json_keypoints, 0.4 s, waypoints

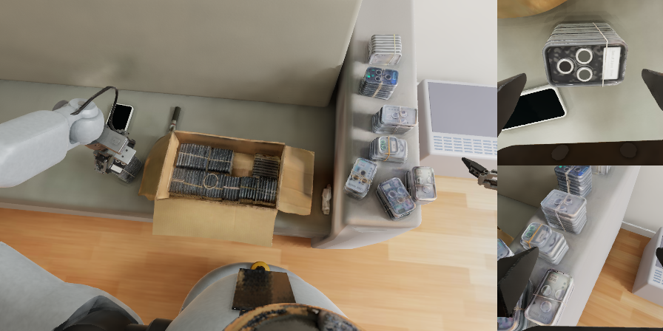R 415 -444 438, 73 32 -61, 40 -92 0, 98. L 419 470 132, 3 8 -100, -94 34 0, 98. Camera 116 33 1101, 31 3 -95, 10 -100 0
{"right": {"points": [328.0, -482.5, 511.1, 391.6, -390.2, 438.1, 439.0, -498.7, 438.1]}, "left": {"points": [415.5, 460.1, 251.6, 363.3, 489.5, 132.0, 474.8, 449.8, 132.1]}}

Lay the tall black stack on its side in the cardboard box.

{"left": {"points": [415.6, 467.5, 190.7, 363.2, 497.2, 71.2, 474.8, 457.9, 71.1]}}
